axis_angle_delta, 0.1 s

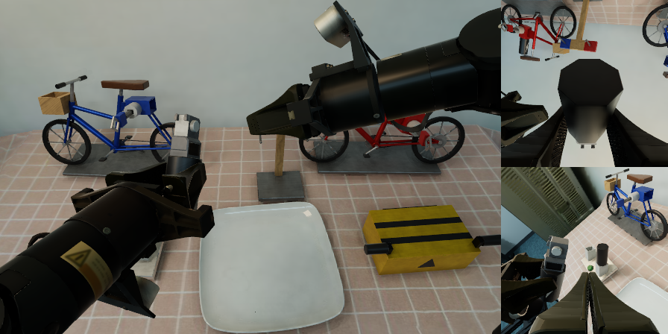R 304 9 317, 22 88 -43, 77 -42 -48, 0. L 253 98 284, 88 -37 -30, 33 93 -19, 36. Camera 15 16 541, 70 1 -72, 0 -100 -2

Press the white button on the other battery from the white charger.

right position: -1.3 0.7 1.0; rotation: 0.64 -0.13 0.76 4.1
left position: 0.1 0.2 -0.5; rotation: 0.96 -0.29 0.02 2.0; gripper: 0.0
